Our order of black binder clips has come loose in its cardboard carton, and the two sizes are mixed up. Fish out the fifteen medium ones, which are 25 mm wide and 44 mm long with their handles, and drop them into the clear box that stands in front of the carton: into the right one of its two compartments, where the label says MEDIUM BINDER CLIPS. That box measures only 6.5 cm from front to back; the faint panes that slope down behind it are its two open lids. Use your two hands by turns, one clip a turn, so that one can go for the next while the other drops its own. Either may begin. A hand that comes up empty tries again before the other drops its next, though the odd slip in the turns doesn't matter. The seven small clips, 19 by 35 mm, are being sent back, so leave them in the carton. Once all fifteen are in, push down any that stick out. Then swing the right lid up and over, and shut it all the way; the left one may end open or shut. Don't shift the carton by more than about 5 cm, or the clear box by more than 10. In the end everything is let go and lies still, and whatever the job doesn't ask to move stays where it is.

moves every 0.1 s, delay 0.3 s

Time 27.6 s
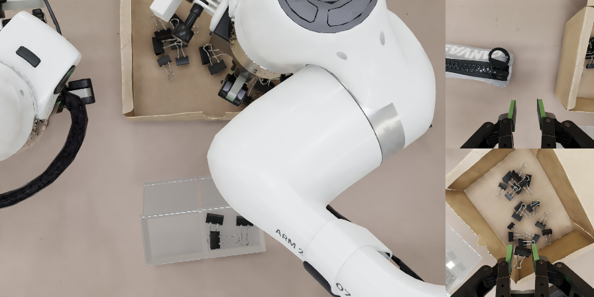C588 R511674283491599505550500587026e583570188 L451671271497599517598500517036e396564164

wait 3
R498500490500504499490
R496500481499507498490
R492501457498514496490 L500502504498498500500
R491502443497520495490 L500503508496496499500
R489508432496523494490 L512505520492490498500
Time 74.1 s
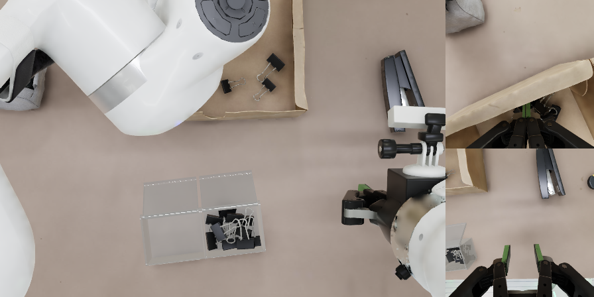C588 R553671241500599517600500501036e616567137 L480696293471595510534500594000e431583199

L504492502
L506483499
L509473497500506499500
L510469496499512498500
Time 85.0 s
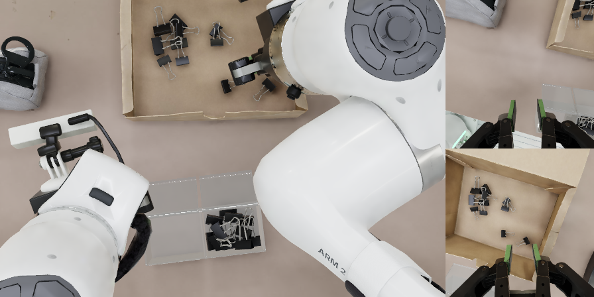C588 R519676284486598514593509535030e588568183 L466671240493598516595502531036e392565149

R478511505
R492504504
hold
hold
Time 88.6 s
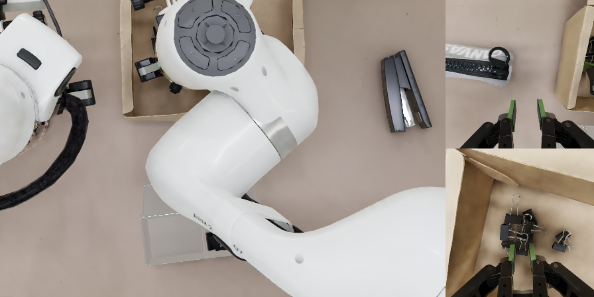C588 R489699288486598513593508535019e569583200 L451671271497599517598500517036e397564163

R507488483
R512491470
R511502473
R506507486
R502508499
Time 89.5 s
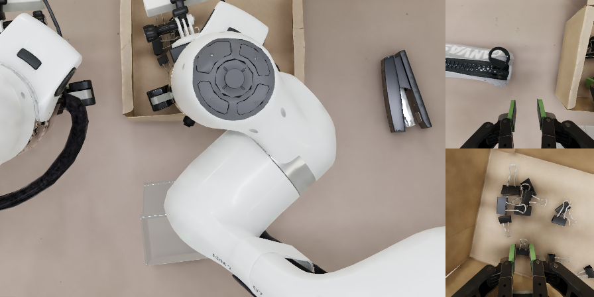C588 R493699279486598513593509535019e572578195 L451671271497599517598500517036e397564163

hold
hold
hold
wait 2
R500500500500500500514 L497500500
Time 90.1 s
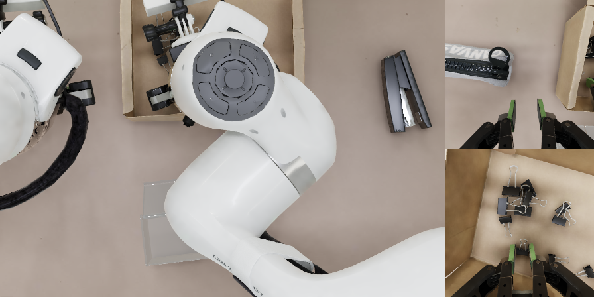C588 R493699279486598513593509535019e572578195 L451671271497599517598500517036e397564163

R500500500500500500512 L495500500
R500495500500500500512 L476500500
R501490499500500500505 L459500499
R503479498500503500500 L444499498
R504471498500506500500 L445499498
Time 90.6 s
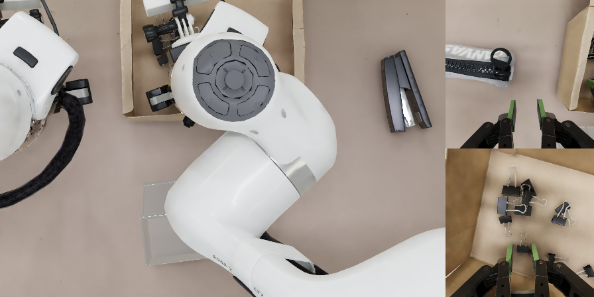C588 R493699279486598513593509535028e572577195 L450672271497599517598500517036e396564162

R500477504502518500500 L464501499
R496487509503529500500 L482501500
R491500515504535499500 L498501500
R491501518504538499500
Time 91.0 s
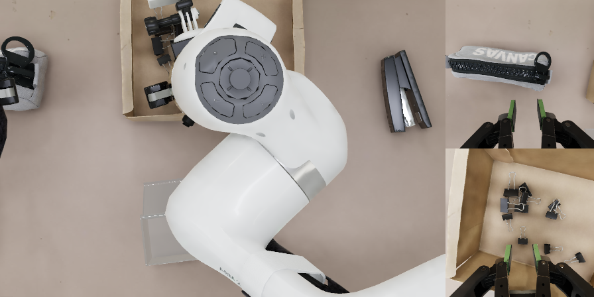C588 R494689279486598515596509526031e574575192 L429671271497599516598500518036e391564156

R492500520504539498500
R490500518503539497500
R490500518503540497500
R490500519503539497500
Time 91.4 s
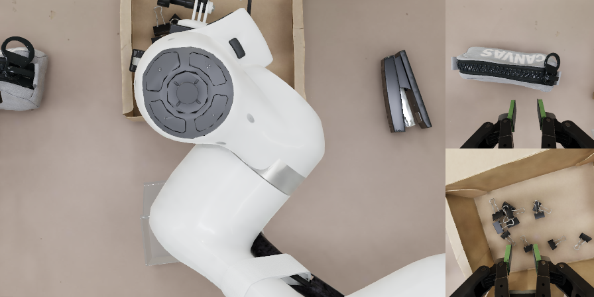C588 R492688284497597524596509474031e569577191 L426671271497599517598500517036e390565155

R491500518503537496500
R491500516502536496500
R491499512501526497500
R493499508500516498500
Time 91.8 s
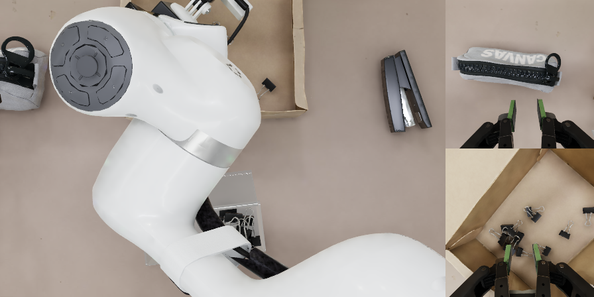C588 R489688291515596525566509425031e559586194 L426671271497599517598500517036e389565155

R497499503500507500500
R498499500
R499501499
hold
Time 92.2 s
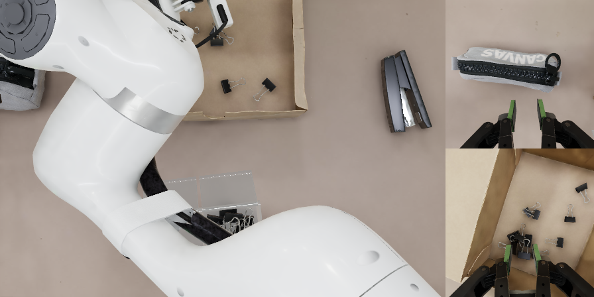C588 R487688295526595519538508408031e550596199 L426671271497599517598500517036e389565155

R498500499
R498500499
hold
hold
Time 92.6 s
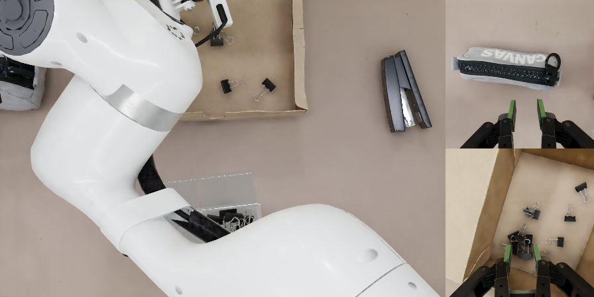C588 R487688296526595519537508407031e550596199 L426671271497599517598500517036e389565155

hold
hold
hold
hold
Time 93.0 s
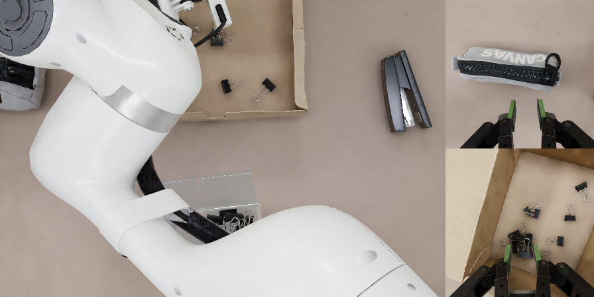C588 R486688296526595519537508407031e550596199 L426671271497599517598500517036e389565155

hold
R500500501500495499469
R499499501500489498469
R499497501502477496472
R499494501502467495482
R500494500503463495491
R501495502504462495500
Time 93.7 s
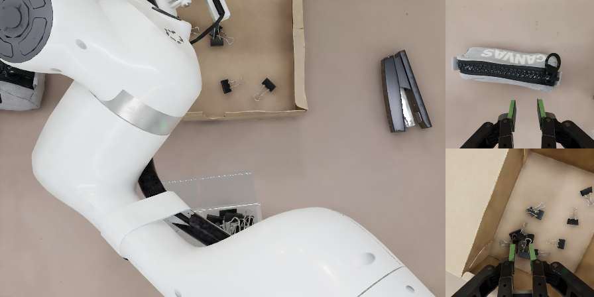C588 R486688296526594521544508411018e550596198 L426671271497599517598500517036e389565155

R499497502505461496500
R499497501505461497500
R499498502505462498500
R499499501506462499500
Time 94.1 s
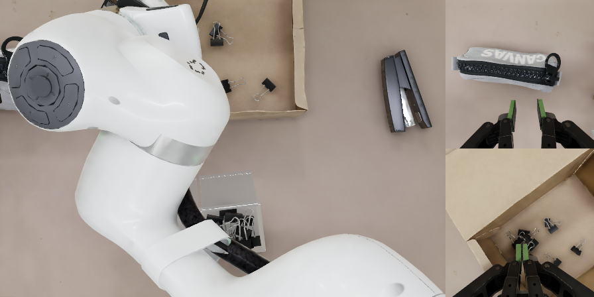C588 R484685297516591539588505453000e556587194 L426671271497599517598500517036e389565155

R498502501506461500500
R498501500506461501500
R499502501506461502500
R497504500505464502500
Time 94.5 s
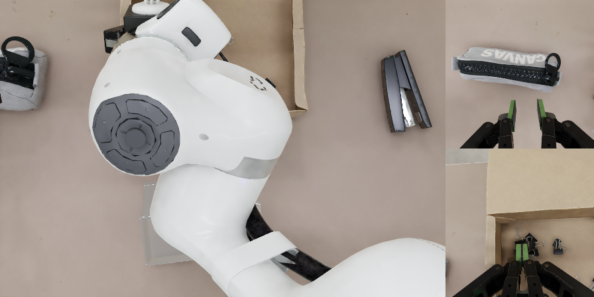C588 R483685298493587549600503509000e564581193 L426671271497599517598500517036e389565155

R498503500502478502500
R497504500502480502500
R494502498502483501500
R497505500501480503500
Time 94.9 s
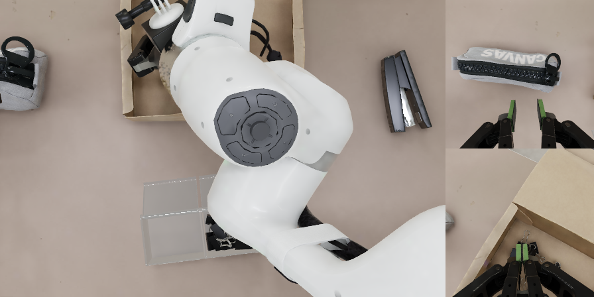C588 R483686298469583546583501555000e572579198 L426671271497599517598500517036e389565155

R498502501502483502500
R496500500501484504500
R497503500502485503500
R496503498500490502500
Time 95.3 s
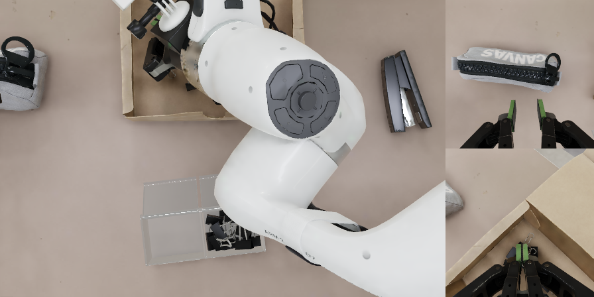C588 R482687298455581538564500577000e581582207 L426671271497599517598500517036e389565155

R499501501500497501500
R497498499
R497498499
R500499501
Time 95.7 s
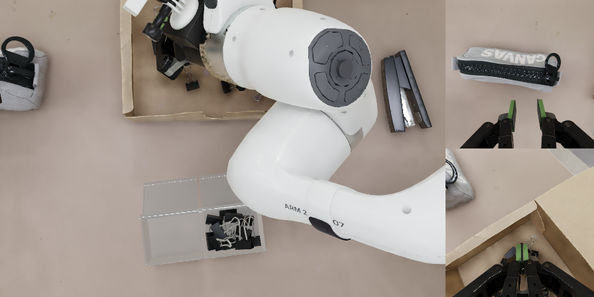C588 R482689299447579531551500586000e590586215 L426671271497599517598500517036e389565155

hold
R499498500
hold
hold
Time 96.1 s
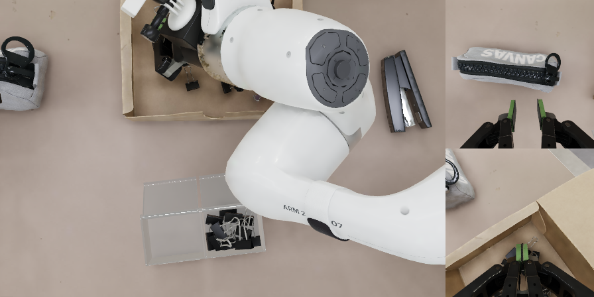C588 R481689298447579531550500586000e590586215 L426671271497599517598500517036e389565155

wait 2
R497505503503496498500
R494510505507491496500
R491515509509489497500
R490515510509490498500
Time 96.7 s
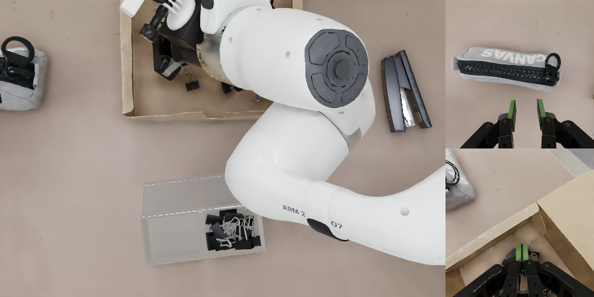C588 R481689298447579531549499587000e590586215 L426671271497599517598500517036e389565155

R491513509505495499500
R490511506
R491507504
R495507504
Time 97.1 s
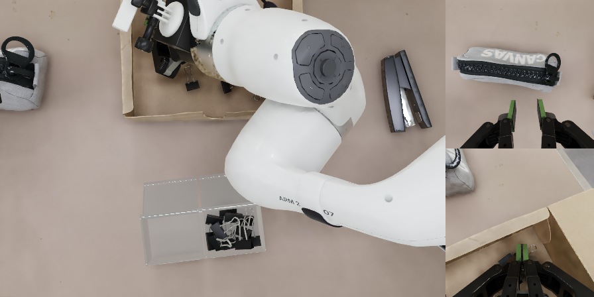C588 R479694301446578532537487592000e587590219 L426671271497599517598500517036e389565155

R499504502
R501502500
R508501496
R515500493
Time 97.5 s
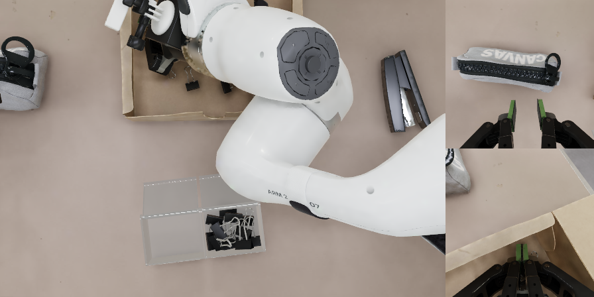C588 R476697302446578533537487592000e585593220 L426671271497599517598500517036e389565155

R518499490
R516499491
R509498494
R506496496
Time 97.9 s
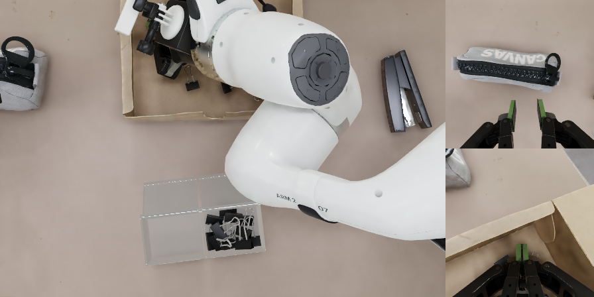C588 R480697301446578533537487592000e586592219 L426671271497599517598500517036e389565155

R509486494500499499500
R515477490499498498500
R515470489494494488500
R509470489489491480500
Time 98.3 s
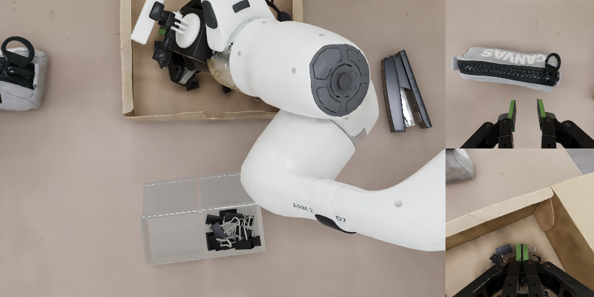C588 R484696298446578533537487592000e590588217 L426671271497599517598500517036e389565155

R497472493486490475500
R494482496490493483500
R494490498490493483500
R497495500493494487500
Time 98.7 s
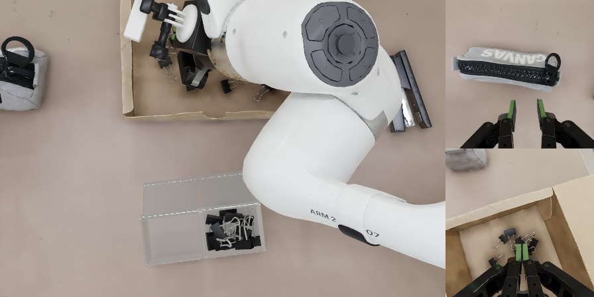C588 R489685294461590520525490596000e595583212 L426671271497599517598500517036e389565155

R495489500494495487500
R495491499495496489500
R498497499496497493500
R496499503
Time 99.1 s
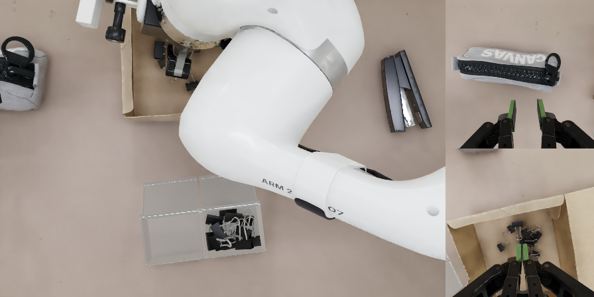C588 R488679292482598505515497599000e589585214 L426671271497599517598500517036e389565155

R500502502
hold
hold
hold
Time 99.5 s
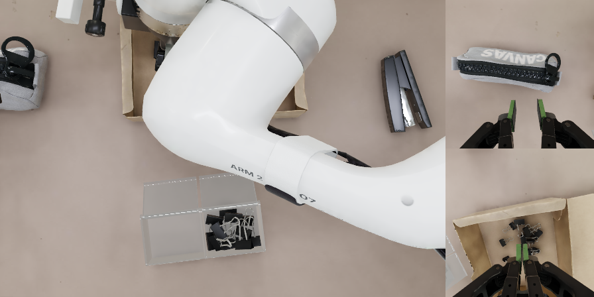C588 R487678292490599501512500599000e585588216 L426671271497599517598500517036e389565155

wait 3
R495509499501502504536
R490518499501504509536
R486529497502506514533
R485532498502508516524
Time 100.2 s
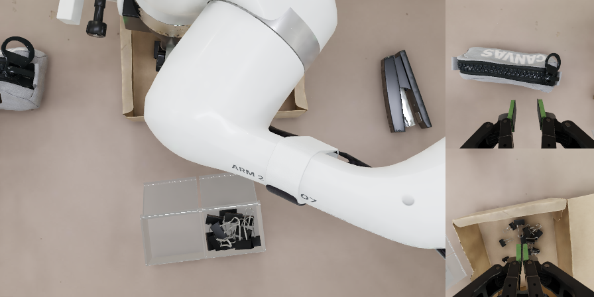C588 R487678292489599501512500599000e585588216 L426671271497599517598500517036e389565155

R489521497502505510516
R495509498501501504507
R499496501
R500498500
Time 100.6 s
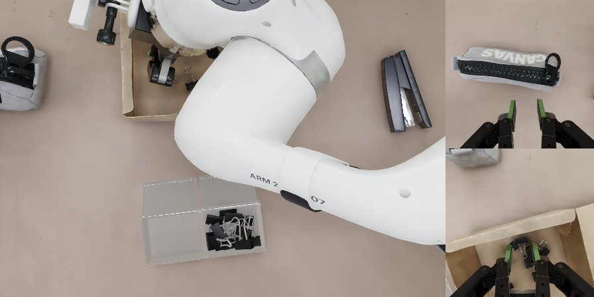C588 R481689292471596506521500598033e588589217 L426671271497599517598500517036e389565155

hold
hold
hold
hold
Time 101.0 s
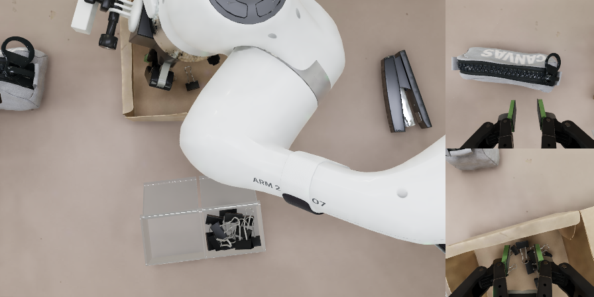C588 R481689292469595507521500598036e588589218 L426671271497599517598500517036e389565155

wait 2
R498506500
R497511501500501500500
R496516502
R495516503501501500500
R495514502
R495513503
R496509503
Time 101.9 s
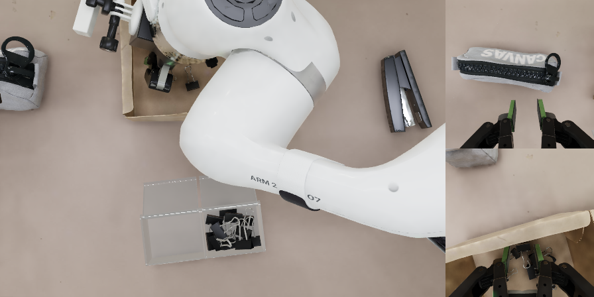C588 R480693291470595506522501598036e588591219 L426671271497599517598500517036e389565155

R497507503
R498503502
R498502501
R498501501
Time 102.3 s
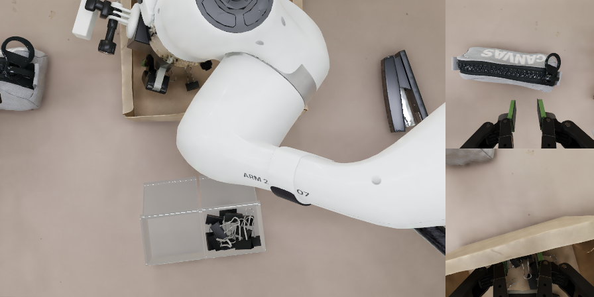C588 R479699292470595506522501598036e586594221 L426671271497599517598500517036e389565155

R499501502
R499501502
hold
hold
hold
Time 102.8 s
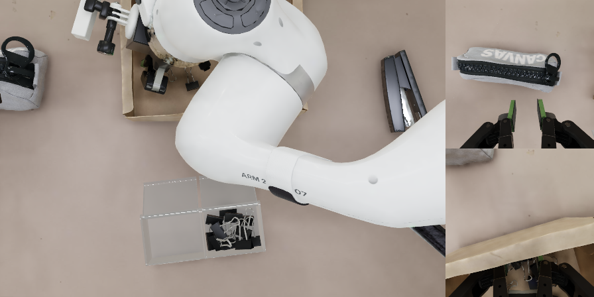C588 R478699292470595506522500598036e585594221 L426671271497599517598500517036e389565155

hold
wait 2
R500500500500500500464
R500499500500500500464
R501498500500500500467
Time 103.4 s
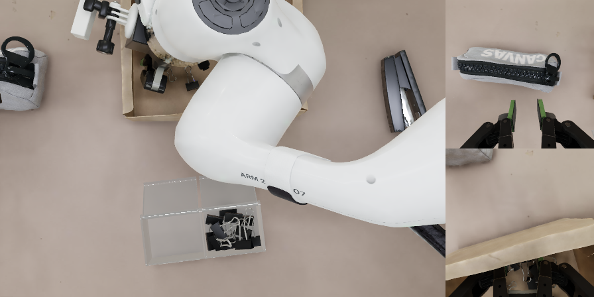C588 R478700292470595507522500598036e585594221 L426671271497599517598500517036e389565155

R501497499499500500476
R509484496499505499476
R516470494499510498476
R530455486499522495490
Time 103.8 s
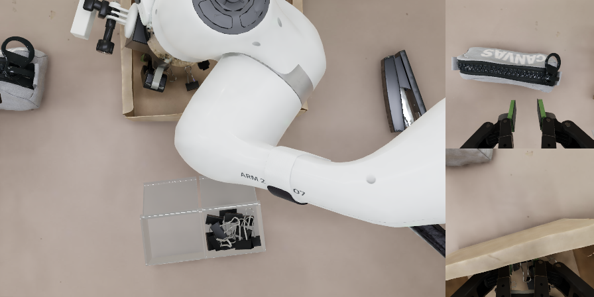C588 R478699292470595507522500598025e585594221 L426671271497599517598500517036e389565155

R537452479497532493490
R539463477496538492490
R534475478494540493490
R528490482494538495490
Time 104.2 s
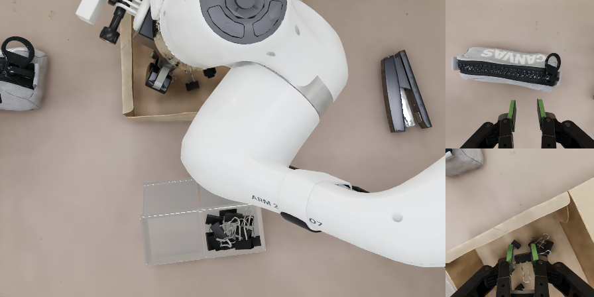C588 R486686289476596512545501589025e587584212 L426671271497599517598500517036e389565155

R527492483494537495490
R520494486495527497490
R513495489496517498490
R506499496498508500490
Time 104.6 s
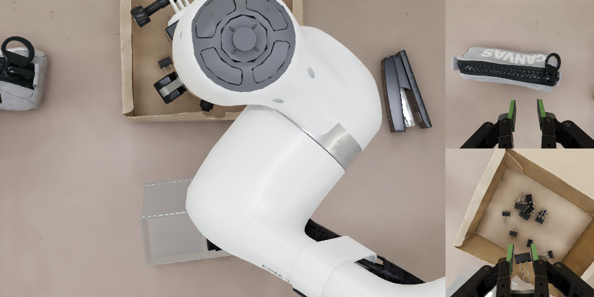C588 R498677282490599513583501555025e587574196 L426671271497599517598500517036e389565155

R503500498
hold
hold
hold
